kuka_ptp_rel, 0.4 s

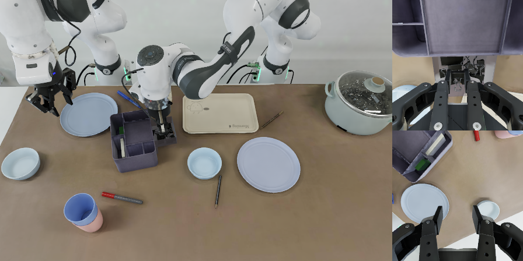R joints 14 -6 -11 -107 -4 101 -52, 529 -385 292, 1 -6 -100, 84 -53 4, 48. L joints -32 36 -27 -79 15 110 22, 472 -120 95, -4 1 -100, -98 -19 3, 24. Camera 1041 -33 886, -58 3 -81, 3 100 2

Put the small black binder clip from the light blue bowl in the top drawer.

R: GRIP(49.0)
L: PTP_REL {A1 0.50, A2 0.05, A3 -0.54, A4 -0.05, A5 0.02, A6 -0.01, A7 0.09}
L: GRIP(0.4)
